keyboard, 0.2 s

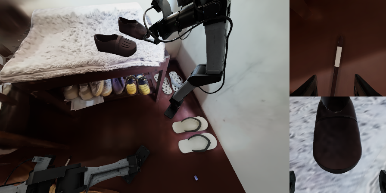R 36 249 481, -69 56 46, 56 0 83, 98. L -462 676 -42, 4 90 43, 100 0 -9, 43. Camera 750, 1 86 52, 100 -1 0

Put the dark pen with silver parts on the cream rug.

L> f1 s1 x1
